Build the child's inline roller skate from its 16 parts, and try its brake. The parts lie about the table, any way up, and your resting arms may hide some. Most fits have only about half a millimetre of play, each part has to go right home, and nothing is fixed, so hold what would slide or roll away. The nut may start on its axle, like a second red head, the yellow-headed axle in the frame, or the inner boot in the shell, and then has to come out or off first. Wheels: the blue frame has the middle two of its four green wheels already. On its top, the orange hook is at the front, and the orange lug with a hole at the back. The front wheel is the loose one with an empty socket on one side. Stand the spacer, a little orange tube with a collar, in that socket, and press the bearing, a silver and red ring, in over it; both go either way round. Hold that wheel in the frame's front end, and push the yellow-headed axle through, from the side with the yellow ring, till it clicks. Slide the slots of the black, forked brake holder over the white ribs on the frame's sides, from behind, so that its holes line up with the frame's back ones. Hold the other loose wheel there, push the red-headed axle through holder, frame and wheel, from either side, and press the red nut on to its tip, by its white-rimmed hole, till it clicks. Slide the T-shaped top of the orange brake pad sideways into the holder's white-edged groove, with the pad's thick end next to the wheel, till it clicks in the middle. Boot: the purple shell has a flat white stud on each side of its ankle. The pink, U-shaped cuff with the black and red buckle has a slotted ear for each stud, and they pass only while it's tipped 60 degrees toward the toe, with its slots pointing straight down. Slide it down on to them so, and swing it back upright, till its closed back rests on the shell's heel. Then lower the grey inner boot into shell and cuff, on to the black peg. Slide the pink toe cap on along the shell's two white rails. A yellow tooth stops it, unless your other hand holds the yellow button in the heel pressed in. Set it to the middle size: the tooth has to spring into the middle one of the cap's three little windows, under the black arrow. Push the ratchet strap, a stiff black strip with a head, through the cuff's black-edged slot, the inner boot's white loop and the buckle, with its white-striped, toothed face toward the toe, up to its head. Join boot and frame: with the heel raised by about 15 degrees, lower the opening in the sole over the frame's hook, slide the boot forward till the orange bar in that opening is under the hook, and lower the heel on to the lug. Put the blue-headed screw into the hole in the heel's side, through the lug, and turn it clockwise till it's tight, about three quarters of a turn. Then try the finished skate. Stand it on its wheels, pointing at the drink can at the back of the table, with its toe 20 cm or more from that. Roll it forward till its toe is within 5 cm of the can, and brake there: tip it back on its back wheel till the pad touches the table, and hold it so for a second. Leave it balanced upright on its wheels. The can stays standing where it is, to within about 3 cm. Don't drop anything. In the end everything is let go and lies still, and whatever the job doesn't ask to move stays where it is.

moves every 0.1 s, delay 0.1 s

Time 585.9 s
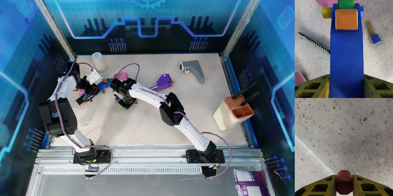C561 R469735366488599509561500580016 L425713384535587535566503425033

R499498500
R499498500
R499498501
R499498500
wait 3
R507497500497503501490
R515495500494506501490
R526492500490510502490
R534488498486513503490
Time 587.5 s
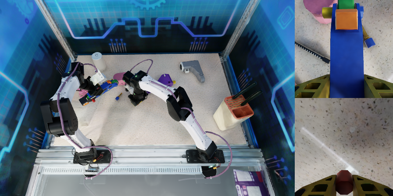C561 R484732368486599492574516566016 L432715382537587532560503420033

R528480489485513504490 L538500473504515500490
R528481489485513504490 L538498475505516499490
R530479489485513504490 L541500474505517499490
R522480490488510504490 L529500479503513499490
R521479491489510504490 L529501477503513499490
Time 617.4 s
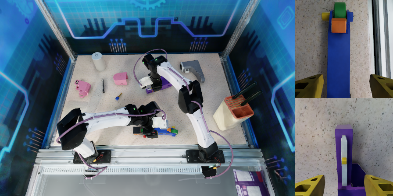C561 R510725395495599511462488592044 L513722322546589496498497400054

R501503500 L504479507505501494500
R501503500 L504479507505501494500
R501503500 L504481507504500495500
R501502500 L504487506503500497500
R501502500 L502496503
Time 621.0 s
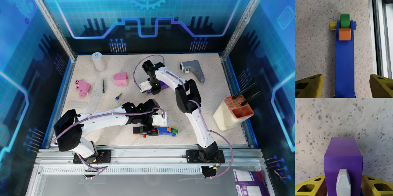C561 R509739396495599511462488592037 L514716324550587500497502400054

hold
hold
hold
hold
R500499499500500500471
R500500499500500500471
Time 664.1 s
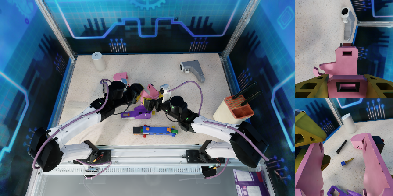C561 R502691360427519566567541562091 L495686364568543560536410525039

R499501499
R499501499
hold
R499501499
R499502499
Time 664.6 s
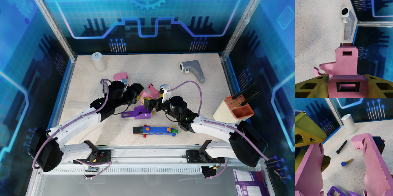C561 R502691360427519566567541562091 L495686364568543560536410525039

R499502499
R499502499500500500468
R500501499500500500468
R500501499500500500482
R501501500500500500488
R501501499500500500488
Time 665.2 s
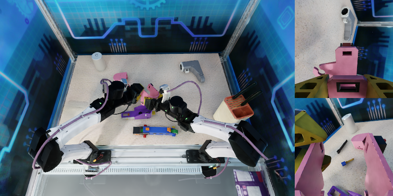C561 R502691360427519566566542562073 L495686364568543560536410525039

R501501499500500500488
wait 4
L500500500500500500522
L500500500500500500522
L500500500500500500516
hold
hold
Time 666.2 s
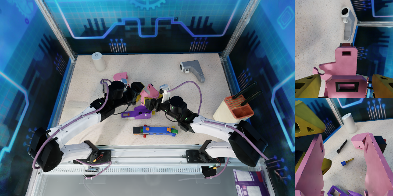C561 R502691360427519565566542562073 L495686364568543560536410525059

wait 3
L495497495
L489493490
L489494490
L487496488
L487501489
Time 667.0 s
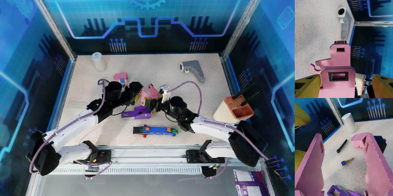C561 R502691360427519565566542562073 L493682362568541561534409523059

L486502489497500502500
L487503490497500502500
L489504491497500502500
L490507492497500503500
L490506492497500503500
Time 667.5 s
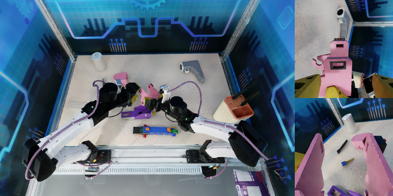C561 R502691360427519565566542562073 L490680359568540561534409522059

L490505492497500503500
L490505493497500502500
L492506495498501502500
L494507496498501502500
L497508497497501502500
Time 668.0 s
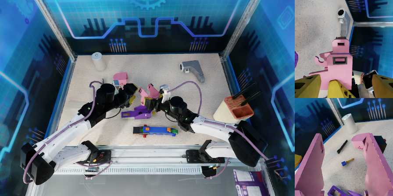C561 R502691360427518566566542562073 L487679357568540561534409523059

L497508497497501502500
L497507497498500502500
L497506498
L498505498
L498504499
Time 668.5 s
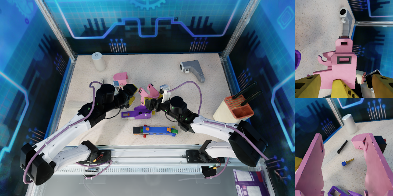C561 R502691360427518566566542562073 L487680357568542560535409524059

L499502499
hold
hold
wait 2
R498501500500497496490 L500500501
R497503499500494493490 L500500501
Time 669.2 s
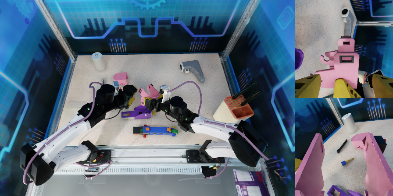C561 R502691360427519565566541562073 L487681356567543560536410525059

R494503499500490488490 L496511494497500501500
R490500498501486486490 L492522488494501503500
R488494500502485486490 L488533482490501504500
R488494499502484486490 L487538479488502504500
R489499498501485486490 L489535481489502503500
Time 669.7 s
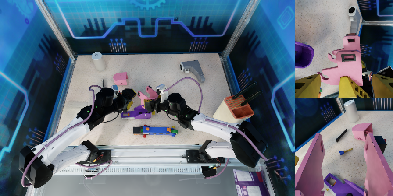C561 R500694359424531557565532569073 L484687353566548558539412529059

R490503499500486486490 L489536480488502503500
R490507499499486485490 L489535478487502503500
R490508500498486485490 L487537476486502503500
R492506500499489489490 L491527482489501502500
R492505500499489489490 L491528482488501502500
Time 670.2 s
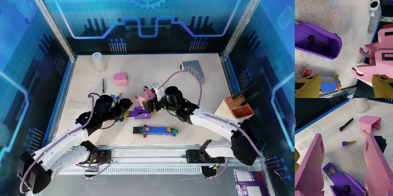C561 R498695357422543546559522578073 L479701345564559550544419539059

R492506500499488488490 L490531481488501502500
R490505501499487487490 L488536478486501503500
R490505501499485484490 L487539475485501504500
R490508499498483482490 L487539475485501503500
R493508499498486485490 L491528481488501502500
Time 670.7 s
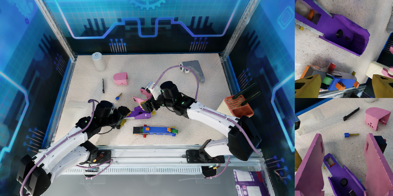C561 R495696357425555536551513585073 L474713338561567541548427548059

R494511496497485484490 L492525483489501502500
R494514494496484482490 L494521484490501501500
R491513495496481480490 L495517487492501501500
R491513495496480479490 L496511490494501500500
R493515491496479478490 L499504494496501500500
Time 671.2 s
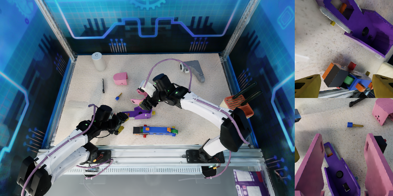C561 R493698358433570525538503592073 L471722333560573534551433554059

R493517488495479477490 L500502495497501500500
R494518486495479476490 L500503495497501500500
R497519488495480475490 L500503495497501500500
R500520489495481474490 L500503496497501500500
R502520489495482474490 L500502497
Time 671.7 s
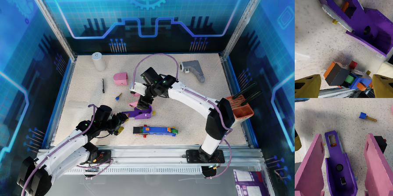C561 R488700357448585510513496599073 L471722332560573533551434555059

R504520489495484475490 L500502498
R506520489495485476490
R508518489495487479490
R509517490495489481490
R511515491494493485490
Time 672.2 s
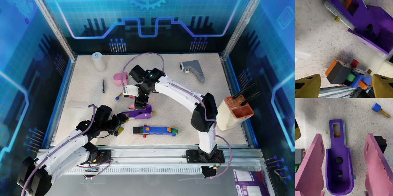C561 R486702356464593504496495600073 L471723331560573531551434556059

R510513492494496489490
R509517493495498491490
R507521494495498493490
R506521495495499493490
R506524495495499494490
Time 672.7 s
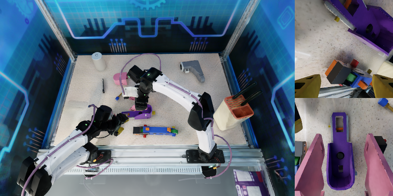C561 R487703355470595502492496600073 L471723331560573531551434556059

R504525496495499494490
R504526496496499494490
R503524497496499495490
R503525497496499495490
R503524497496499496490
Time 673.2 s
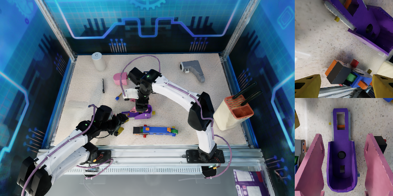C561 R488707354472596501492497600073 L471723331560573531551434556059

R502521497496499496490
R503518497496499496490
R502514497497499496490
R503515496496499496490
R504515496496499496490
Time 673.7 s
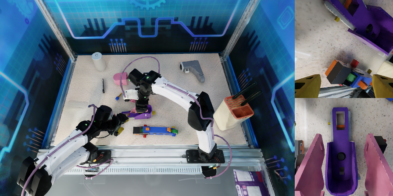C561 R487709355471596501492497600073 L471723331560573531551434556059

R504515495496499495490
R504514496496499496490
R503511496497500496490
R503508496497500497490
R503504497498500498490
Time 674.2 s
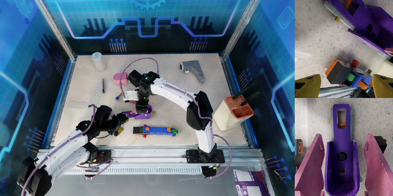C561 R487712354473596499491498600073 L471723331560573531551434556059

R502501497
R502500498
R501500498
R501500498
hold
hold
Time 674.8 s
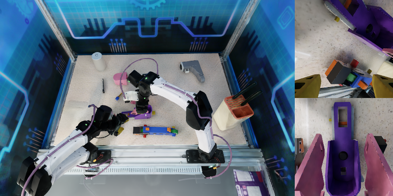C561 R488712354474597498491499600073 L471723331560573531551434556059

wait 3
R500502500
R500505500
R499506499
R498506500
R497504502
R496504503
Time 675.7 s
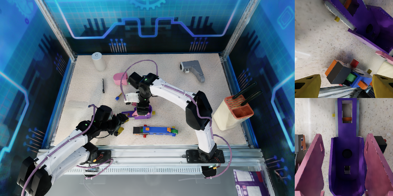C561 R489715352477597496491502600073 L471723331560573531551434556059

R494502505502501503490
R494504505502501503490
R494505505502500503490
R494507505502500503490
R494507504501500503490
R494506503501500503490
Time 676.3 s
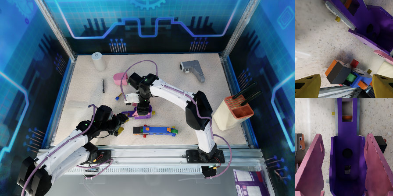C561 R490716353478597497491501600073 L471723331560573531551434556059

R494506503501500503490
R494506503500500503490
R494506502
R494506502
R494506502
R494506501
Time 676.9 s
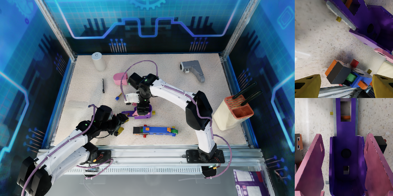C561 R490716353478597498491500600073 L471723331560573531551434556059

R494506501
R494506500
R494506500499500503490
R494506500499500503490
R495505499498500503490
